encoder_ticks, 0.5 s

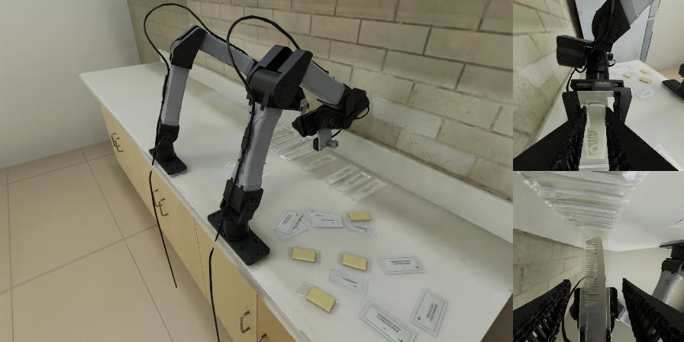R joints 3 109 78 -39 -66 102, 390 -57 164, 11 92 -38, -99 5 -16, 74. L joints -17 109 78 -6 69 45, 382 -58 218, -2 -98 -21, -99 6 -16, 27. Camera -274 -681 562, 50 66 -56, 80 -60 0
2077,3286,2934,1608,1295,3207,74,1850,3289,2935,1975,2837,2562,27

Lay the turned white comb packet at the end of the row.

2079,3283,2928,1615,1295,3213,32,1850,3289,2935,1975,2837,2562,22
